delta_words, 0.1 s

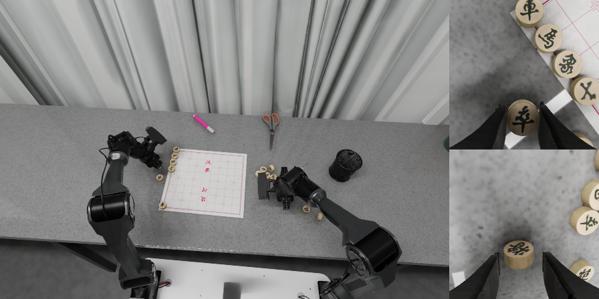R 214 873 410, 9 97 24, 2 -24 97, 36. L -264 868 543, 23 93 27, 72 2 -69, 25. Camera 905, 0 82 57, 100 0 0

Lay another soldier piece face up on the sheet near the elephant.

R left 4 down 5 away 1 tipaway 1 tipleft 1 close 1 L down 13 near 1 tipnear 1 close 7
